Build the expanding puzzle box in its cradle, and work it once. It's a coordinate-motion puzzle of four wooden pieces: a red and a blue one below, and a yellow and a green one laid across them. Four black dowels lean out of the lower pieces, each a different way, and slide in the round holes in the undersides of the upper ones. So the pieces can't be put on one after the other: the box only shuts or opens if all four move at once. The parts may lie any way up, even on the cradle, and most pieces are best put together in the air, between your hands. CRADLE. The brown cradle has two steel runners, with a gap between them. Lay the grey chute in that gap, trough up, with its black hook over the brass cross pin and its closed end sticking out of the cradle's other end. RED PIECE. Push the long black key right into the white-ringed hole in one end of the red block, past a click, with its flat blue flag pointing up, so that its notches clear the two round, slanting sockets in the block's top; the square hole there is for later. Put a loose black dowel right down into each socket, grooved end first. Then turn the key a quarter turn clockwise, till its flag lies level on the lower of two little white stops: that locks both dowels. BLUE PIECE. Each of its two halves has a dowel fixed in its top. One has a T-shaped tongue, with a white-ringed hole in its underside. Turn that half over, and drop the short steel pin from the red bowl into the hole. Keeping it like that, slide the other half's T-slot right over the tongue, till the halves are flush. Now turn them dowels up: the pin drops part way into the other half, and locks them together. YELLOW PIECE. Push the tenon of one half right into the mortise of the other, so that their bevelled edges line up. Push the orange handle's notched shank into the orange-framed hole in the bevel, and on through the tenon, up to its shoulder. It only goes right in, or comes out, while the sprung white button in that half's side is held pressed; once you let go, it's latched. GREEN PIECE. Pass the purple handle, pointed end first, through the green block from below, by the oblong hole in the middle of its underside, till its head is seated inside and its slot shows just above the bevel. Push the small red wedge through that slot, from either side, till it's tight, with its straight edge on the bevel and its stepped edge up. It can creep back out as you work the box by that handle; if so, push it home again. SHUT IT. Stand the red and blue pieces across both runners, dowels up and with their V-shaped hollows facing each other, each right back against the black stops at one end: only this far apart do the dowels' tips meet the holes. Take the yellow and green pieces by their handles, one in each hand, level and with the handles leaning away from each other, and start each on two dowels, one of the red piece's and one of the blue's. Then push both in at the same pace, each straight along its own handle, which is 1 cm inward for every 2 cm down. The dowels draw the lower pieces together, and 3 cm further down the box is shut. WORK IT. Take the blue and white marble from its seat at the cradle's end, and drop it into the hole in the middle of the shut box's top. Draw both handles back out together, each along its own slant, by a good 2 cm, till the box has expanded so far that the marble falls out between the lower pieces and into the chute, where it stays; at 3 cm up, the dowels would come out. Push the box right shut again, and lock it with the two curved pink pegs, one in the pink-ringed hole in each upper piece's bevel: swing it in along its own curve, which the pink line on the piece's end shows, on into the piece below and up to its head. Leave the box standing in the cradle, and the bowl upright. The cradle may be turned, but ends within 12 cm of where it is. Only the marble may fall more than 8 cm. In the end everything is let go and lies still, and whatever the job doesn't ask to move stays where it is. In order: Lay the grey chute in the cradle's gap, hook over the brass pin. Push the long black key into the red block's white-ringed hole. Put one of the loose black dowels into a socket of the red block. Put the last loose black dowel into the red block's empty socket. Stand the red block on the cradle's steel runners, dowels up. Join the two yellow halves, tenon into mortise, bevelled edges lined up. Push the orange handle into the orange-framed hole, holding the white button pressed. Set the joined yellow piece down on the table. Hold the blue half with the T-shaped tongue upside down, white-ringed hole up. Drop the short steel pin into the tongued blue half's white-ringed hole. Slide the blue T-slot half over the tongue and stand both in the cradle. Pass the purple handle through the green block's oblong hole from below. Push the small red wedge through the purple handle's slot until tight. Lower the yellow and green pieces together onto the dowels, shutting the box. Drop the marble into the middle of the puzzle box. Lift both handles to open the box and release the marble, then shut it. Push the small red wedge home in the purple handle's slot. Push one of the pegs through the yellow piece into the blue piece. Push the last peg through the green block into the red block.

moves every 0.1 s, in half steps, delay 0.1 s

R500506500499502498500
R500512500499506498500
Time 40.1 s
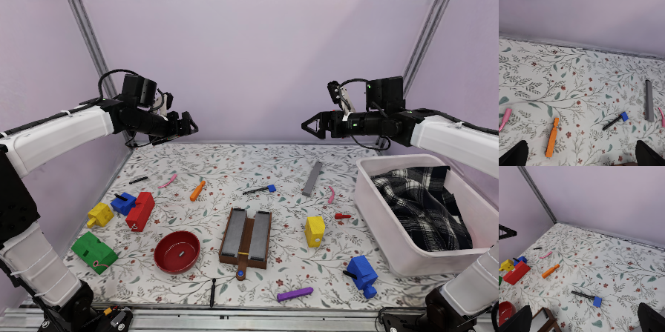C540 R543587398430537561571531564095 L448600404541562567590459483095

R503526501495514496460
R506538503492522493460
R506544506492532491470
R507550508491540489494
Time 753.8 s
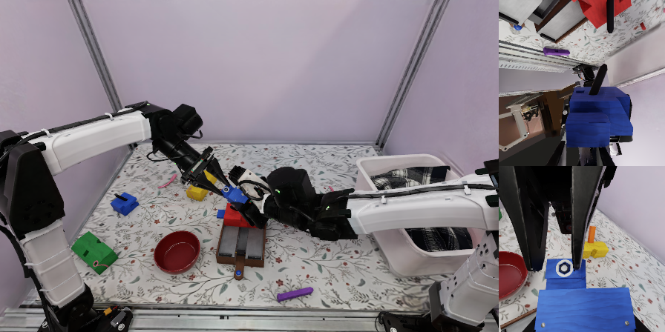C540 R491612353431537562555471578060 L482603349577555468554469578034

R510522497497502490490 L413492533503496514540
R510524497496502489490 L425504526502498515537
R512528498495502487490 L423522522501498518515
R513530499495502487490 L421530523503496521505
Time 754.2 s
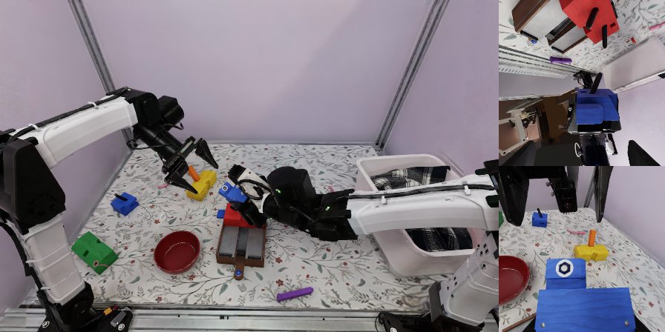C540 R491611353430535562555471578060 L471601355575561472553471579084

R513530499495502487490 L413534528504496523500
R513530499495502487490 L432526526504496519500
R513530499495502487490 L432530526504496519500
R513530499495502487490 L431532527505496520500
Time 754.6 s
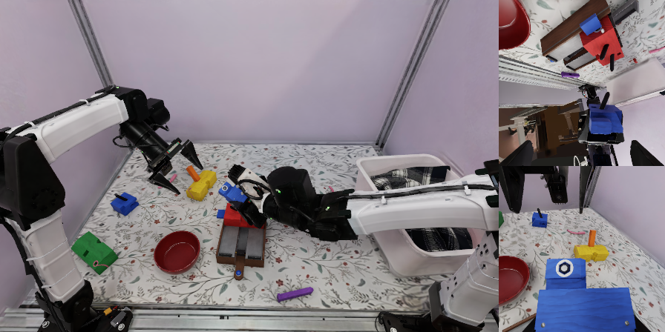C540 R491611353430535562555471578060 L460604358568569475554475581086

R513530499495502487490 L417536532506494524500
R513530499495502487490 L428532531505494520500
R513526499495502487490 L427534529505496520500
R512522500497502490490 L424538529505496522500
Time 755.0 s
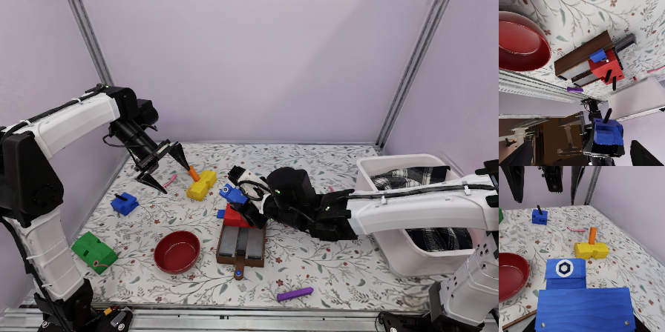C540 R491612352431537562555471578060 L450608362562576480554478581086

R507514501499502494490 L414540534505494525500
R504506503 L427534529505494520500
R504504503 L426538528503494521500
R504504503 L424538529504496523500
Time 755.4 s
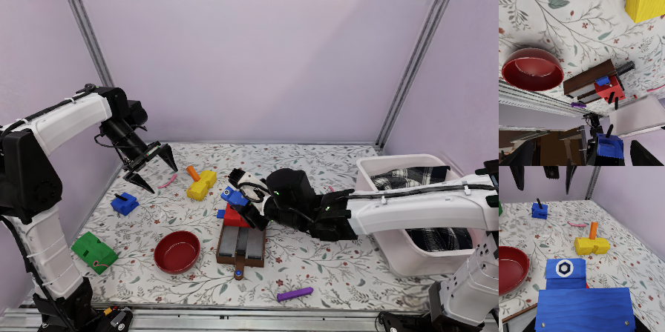C540 R492614352432540562554470579060 L440612366554583484553481583086

R504504503 L411544534505494525500
R504504503 L423540530503494521500
R504504503 L424540531504494523500
R504504503 L423540534506494524500
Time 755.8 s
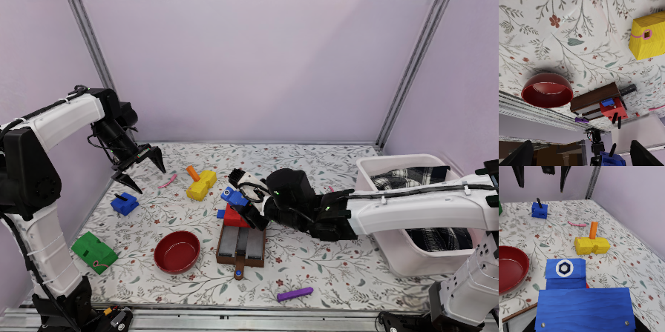C540 R492614352432540562554470579060 L429617369545588487552486584086

R504504503 L411544538507494526500
R504504503 L424540536507494521500
R504504503 L421542535505494522500
R504504503 L419542536506496524500
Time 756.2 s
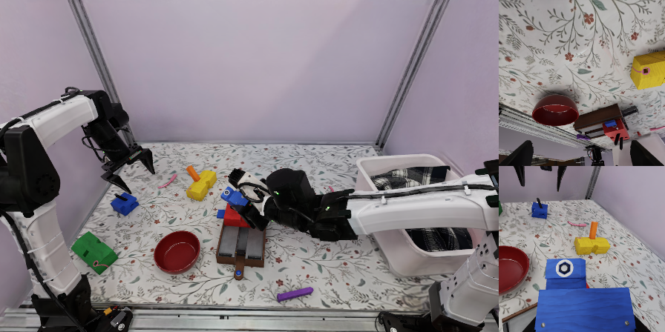C540 R492614352432540562554470579060 L419621373536593491551489585086

R504504503 L410546539507494526500
R504504503 L421540535508494523500
R503504501 L419540536508494523500
R503504501 L417542535507494526500
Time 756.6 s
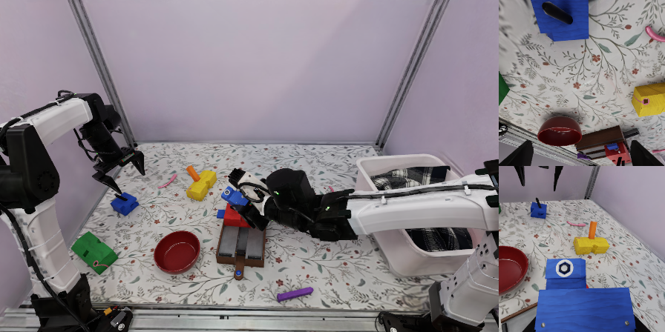C540 R492614352433540562554470578060 L408625377526596495549492587086

R501504502 L407550538506492527500
L422544532505494522500
R500504500 L427546529505494520500
L435544527506496519500
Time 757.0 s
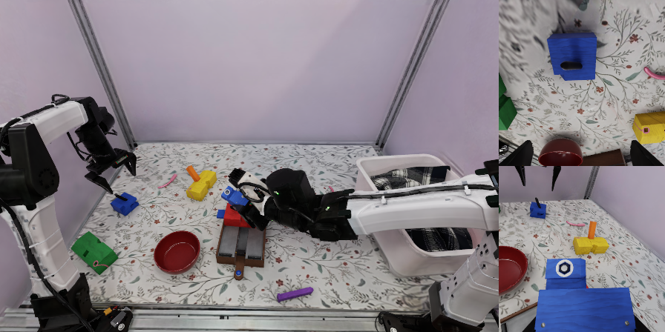C540 R492614353433540562554470578060 L399630381517599498547494588086

R500504500 L438548523505496518500
L442550519503496517500
R500504500 L451548516501496513500
L459544514501498511500
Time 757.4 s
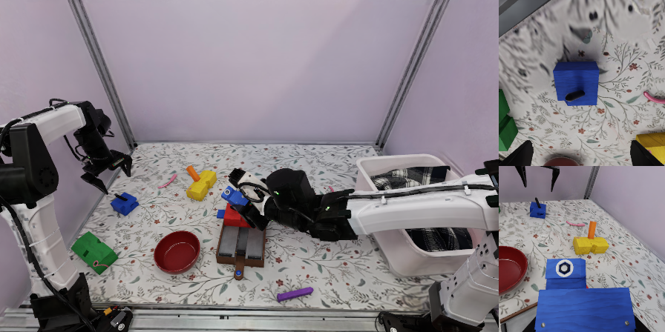C540 R492614353433540562555470578060 L392634384509600501546495589086

L465542511500498509500
L467538507499498507500
L470536508499496507500
L475532505498496505500
